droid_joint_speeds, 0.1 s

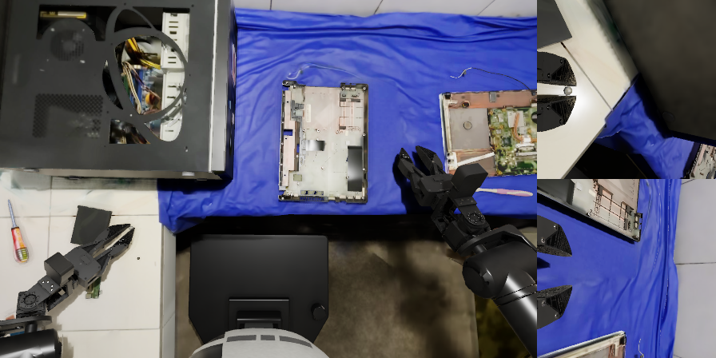R joints 22 -63 10 -105 -60 8 -10, 445 -395 57, 78 11 -61, 14 -99 0, 36. L joints 47 22 26 -106 5 -1 -50, 232 349 11, 59 -50 -64, -65 -76 0, 10. Camera 301 -1 843, 8 -3 -100, 1 -100 3

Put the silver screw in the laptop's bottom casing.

[0.00, 0.00, 0.00, 0.00, 0.00, 0.00, 0.00, 0.60, 0.11, 0.01, 0.10, -0.23, 0.05, 0.22, -0.05, 1.00]
